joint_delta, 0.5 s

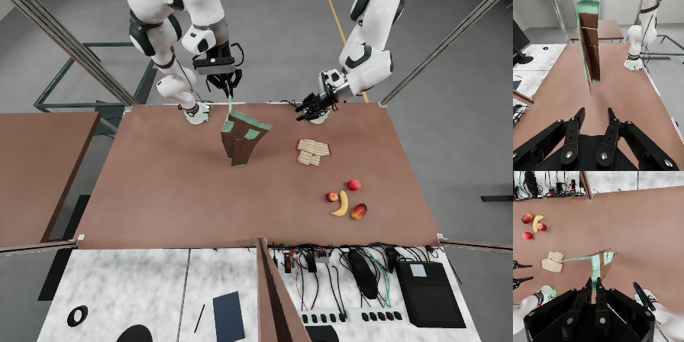R joints 38 5 10 -63 0 75 47, 382 -116 603, 7 8 -99, 2 -100 -8, 11. L joints -25 -33 1 -137 -45 117 82, 357 205 456, 1 -70 -71, -100 -1 0, 51. Camera 877 -12 1040, -35 1 -94, 1 100 0

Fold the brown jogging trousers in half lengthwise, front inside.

R500497499496502503498489 L500500500500500500500499
